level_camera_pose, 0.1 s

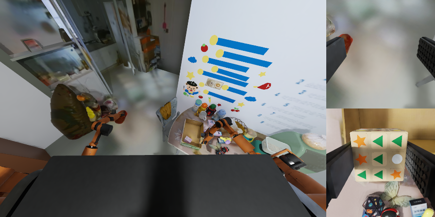R 390 894 308, -1 100 -1, 31 1 95, 48. L -403 698 501, -2 65 76, 100 2 1, 73. Base. Camera 1059, 0 78 62, 100 0 0
R598724327499600499531501595048 L399674375498565576600502501073 B500500500

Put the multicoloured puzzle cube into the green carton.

R594725336499600499530501595042
